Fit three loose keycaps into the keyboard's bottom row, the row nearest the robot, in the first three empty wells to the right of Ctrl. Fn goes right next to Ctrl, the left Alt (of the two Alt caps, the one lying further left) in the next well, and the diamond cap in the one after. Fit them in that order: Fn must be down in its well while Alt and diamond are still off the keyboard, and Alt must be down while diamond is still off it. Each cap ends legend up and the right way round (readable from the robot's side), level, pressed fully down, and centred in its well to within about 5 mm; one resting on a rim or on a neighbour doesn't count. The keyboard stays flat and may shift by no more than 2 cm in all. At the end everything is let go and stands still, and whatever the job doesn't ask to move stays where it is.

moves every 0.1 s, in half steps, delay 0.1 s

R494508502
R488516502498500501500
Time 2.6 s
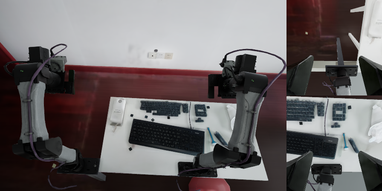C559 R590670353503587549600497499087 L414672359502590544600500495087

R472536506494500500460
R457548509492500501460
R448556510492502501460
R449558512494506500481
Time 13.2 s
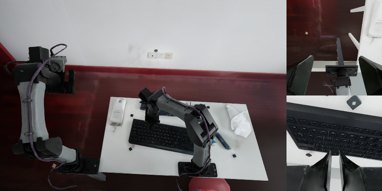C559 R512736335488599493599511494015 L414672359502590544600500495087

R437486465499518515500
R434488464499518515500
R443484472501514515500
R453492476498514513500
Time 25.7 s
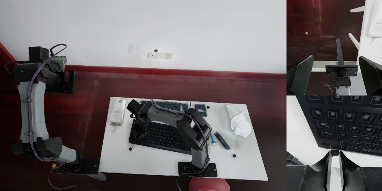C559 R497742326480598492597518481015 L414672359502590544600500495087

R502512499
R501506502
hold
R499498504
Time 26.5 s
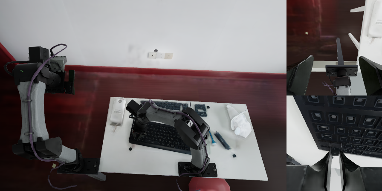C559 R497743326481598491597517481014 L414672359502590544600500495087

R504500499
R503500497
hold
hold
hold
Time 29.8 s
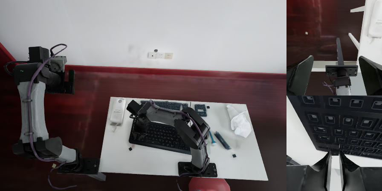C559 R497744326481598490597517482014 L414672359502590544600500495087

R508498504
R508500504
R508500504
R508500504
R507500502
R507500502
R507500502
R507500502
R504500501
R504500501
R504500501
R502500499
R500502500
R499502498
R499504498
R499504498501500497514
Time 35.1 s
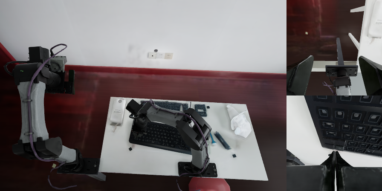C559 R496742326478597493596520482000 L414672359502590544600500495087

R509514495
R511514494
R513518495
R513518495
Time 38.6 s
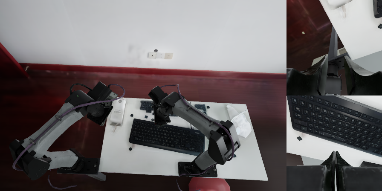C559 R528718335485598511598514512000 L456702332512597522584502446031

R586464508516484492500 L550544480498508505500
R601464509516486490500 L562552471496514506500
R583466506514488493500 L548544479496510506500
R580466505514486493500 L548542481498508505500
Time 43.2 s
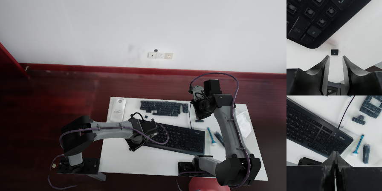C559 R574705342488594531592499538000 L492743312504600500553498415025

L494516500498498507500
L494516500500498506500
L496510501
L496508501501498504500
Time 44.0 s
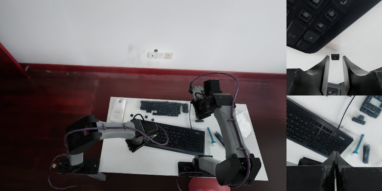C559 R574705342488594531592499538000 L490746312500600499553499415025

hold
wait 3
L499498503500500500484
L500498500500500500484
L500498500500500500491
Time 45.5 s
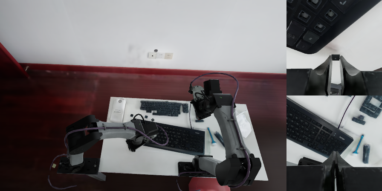C559 R574705342488594531592499538000 L490747312499600499550499413014

L508440504498544484500
L516432509497552480500
L524430515494556479500
L537440525494556479500
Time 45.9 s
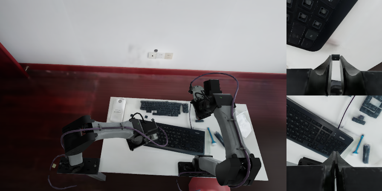C559 R574705342488594531592499538000 L493740313506600498527496404014

L544448533493558479500
L544464540493554481500
L541482538492550484500
L527500527492542490500
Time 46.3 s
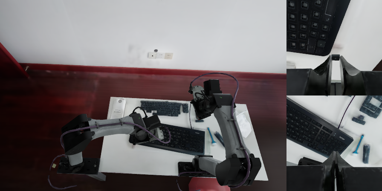C559 R574705342488594531592499538000 L500736319515599496506495400015

L520508520491538493500
L521506518493532492500
L523504517492528490500
L520502514493522492500
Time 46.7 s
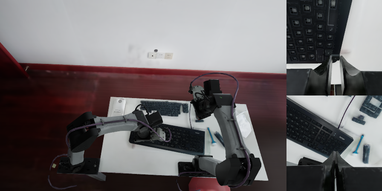C559 R574705342488594531592499539000 L502739321514599491490492401015

L517502511493518492500
L516504509495516491500
L513506508495514493500
L513504508495510493500
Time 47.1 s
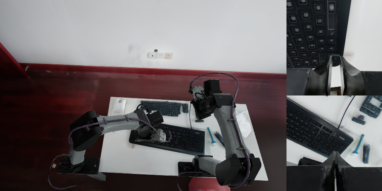C559 R574705342488594531592499539000 L502740322514598488483491402015

L513504508495508493500
L513504508495506493500
L513500508495504493500
L513498508495502493500
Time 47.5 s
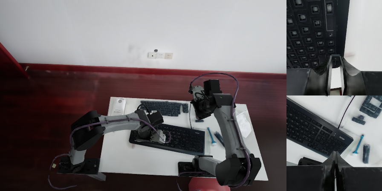C559 R574705342488594531592499539000 L502742322512598487480490402015

L513496508497502491500
L516494509497502491500
L515494507497502491500
L513494508497502492500
L513494508497502492500
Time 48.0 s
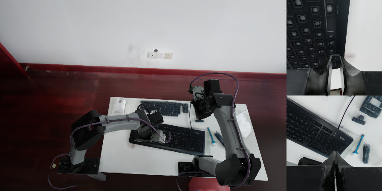C559 R574705342488594531592499539000 L502742322513598486480489403015

L513496506
L509498501
hold
hold
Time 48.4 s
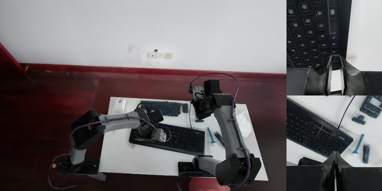C559 R574705342488594531592499539000 L504741323516598485479489403015

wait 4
L499504503499498503500
L498508505499498504500
L495512504
L492512501498498507500
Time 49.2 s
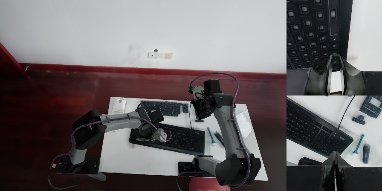C559 R574705342488594531592499539000 L504742323515598485479488403015

L492508501
L492506503
L492502503
L492500503
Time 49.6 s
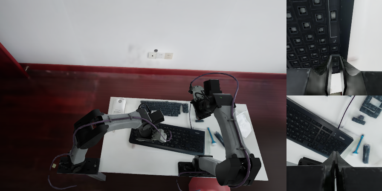C559 R574705342488594531592499539000 L504743323514598484479487403015

L492500503
L492500501
L492500501
L492500501
L492500501
L494500500
L493500498
L493500498
L496500499
L496500499
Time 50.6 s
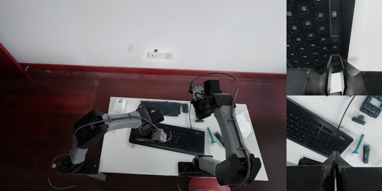C559 R574705342488594531592499539000 L504743323514598484480487403015

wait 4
L498500501
L494500500
L495500504
L496500506
L496500506
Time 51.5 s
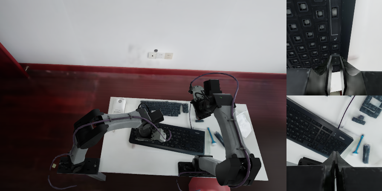C559 R574705342488594531592499539000 L503743324513598484480487403015

L497500503
L497500503
L497500503
L497500503
L497500503
L497500503
L497500503
L497500503
hold
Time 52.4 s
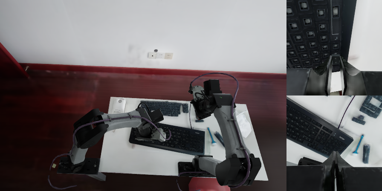C559 R574705342488594531592499539000 L503743324513598484480487403015

hold
hold
L498502501
L498504501
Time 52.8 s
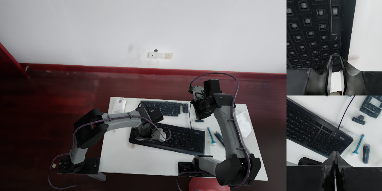C559 R574705342488594531592499539000 L503743324513598483480486403015

L499504498
L499506498
L501506497500500500514
L501506497500500500505
L503500497501500497500
L506494494501502496495
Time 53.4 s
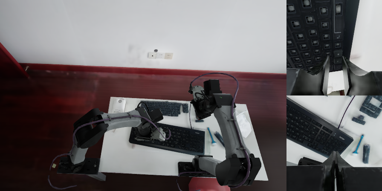C559 R574705342488594531592499539000 L503743325513598485480488403020

L510488488500502494500
L512480487501502491500
L512480487501500491500
L512478487501500491500
L512480487502500493480
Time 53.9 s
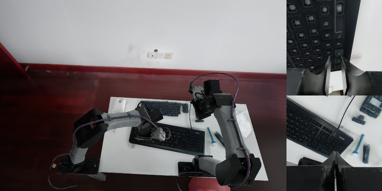C559 R574705342488594531592499539000 L503743325513598485480488403019

L512482487502500493480
L512486485500500494493
L512490485
L509494484499500496500
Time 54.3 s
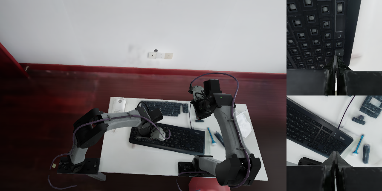C559 R574705342488594531592499539000 L502744325512598485480488403000

L509498484
L507502483497500499500
L507508483496500501500
L507506483
L507506483
L507506483
L507506483
L507506483
L505506485
L505504485
L504504488
L503502490
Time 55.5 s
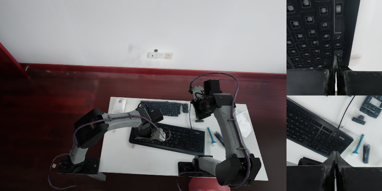C559 R574705342488594531592499539000 L503744324512598485480488403000

L504502492
L502502493
L502502495
L502502495
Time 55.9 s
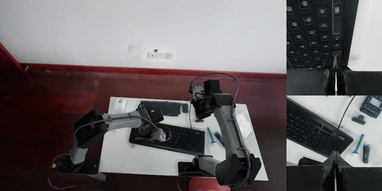C559 R574705342488594531592499539000 L503744324512598485481487403000

L501502497
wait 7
R494504502498504501500 L501496497499498498500
R488508502496508501500 L502490499499494498500
R473518508492518503530 L495470504503482497500
R458524513491528505530 L488450508505472496500
R445532520489538506521 L476426517506462494500
R442536527489546506500 L464400525510456492500
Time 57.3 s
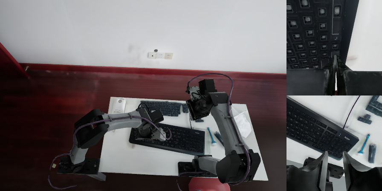C559 R569708342488596526595503532029 L502743323513598484489486402000

R448532527493544505500 L462396531513458493500
R451530530495544504500 L446400538515456495500
R449528531498546505500 L432410541514456497500
R448528532496544506500 L427416545516456498500
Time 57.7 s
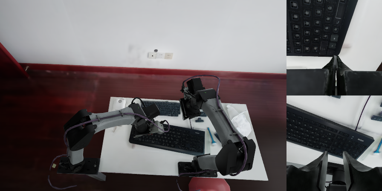C559 R561713344491598520599506515029 L498731325519597488507487401000

R444528533496546506500 L413424548517456500500
R443526535496546506500 L406434546519456500500
R441522538498544505500 L401442544518458502500
R441522538498544505500 L399446545520458501500
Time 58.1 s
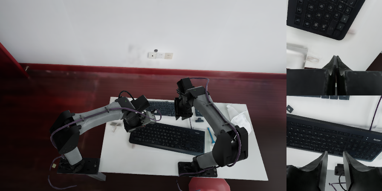C559 R553719346493599514600507496029 L487723330522597494527488404000

R441524536498544505500 L397450545520458501500
R442524534498546505500 L392454543520458501500
R439526532496546506500 L392454543520458501500
R439526532496544506500 L392456543520458501500
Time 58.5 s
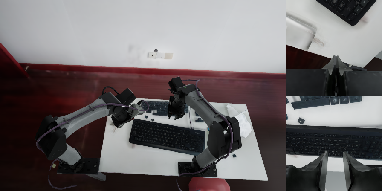C559 R544723349494599510597508477029 L474719335524597502545490411000

R439526532496544506500 L393458540520460503500
R439528530494544506500 L392460537520460503500
R438528529494544506500 L391460535518460504500
R437530527492544507500 L391458533518460504500
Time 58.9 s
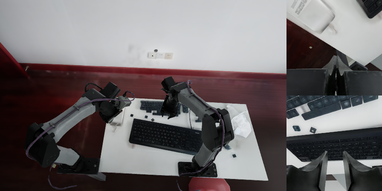C559 R536728352495600507591507459029 L461715340524596510562492422000

R440532522490542508500 L391460533518462504500
R444532520490542508500 L391462528517464507500
R447530519491540510500 L400464523517468507500
R454522514493532509500 L421468516515478507500
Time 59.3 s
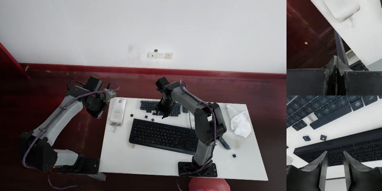C559 R530734355496600502582505443029 L447711346522596517578493437000

R459518510495526510500 L433468513515482507500
R463516509495522510500 L439468513515484507500
R467516508494520508500 L441466515517484507500
R468518505494518508500 L448464514519488506500
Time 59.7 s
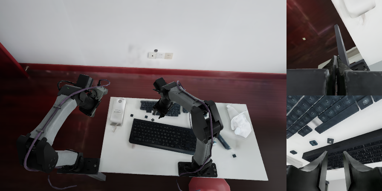C559 R527736356495600501576505435029 L439711347520596519583494445000

R470514504494516508500 L454462514519490506500
R472510504496514508500 L460462512518492504500
R473510503496512508500 L462462512518492504500
R475512502496510506500 L464460513518492504500
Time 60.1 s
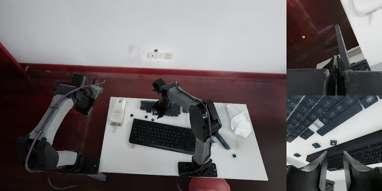C559 R526738357494600500571505430029 L435711348519596520586494449000

R475514502494510506500 L465460515519492506500
R475512502496510506500 L467460514519492506500
R477508502496508508500 L472462512519494506500
R479504501498506507500 L476462509517496507500
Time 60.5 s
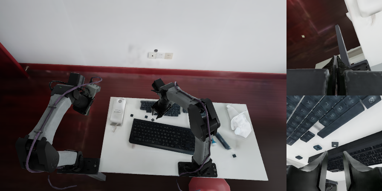C559 R525739357494600499569504428029 L433710349519596521587494452000

R481504500498504507500 L477462508517498507500
R482504498498502505500 L478462510517498507500
R482504498498502505500 L478464510517498507500
R486504497 L477466508517496507500
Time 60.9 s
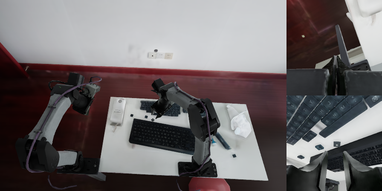C559 R524739357492600499569505427029 L433709349518596522587494451000

R491502499 L479470507515496505500
R496500501 L484480504510498505500
L489494504504498505500
L492502503
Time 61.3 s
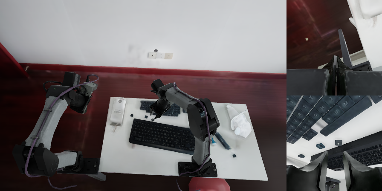C559 R523740357491600499568505427029 L431705350517594529588499452000

L496502501
hold
hold
hold
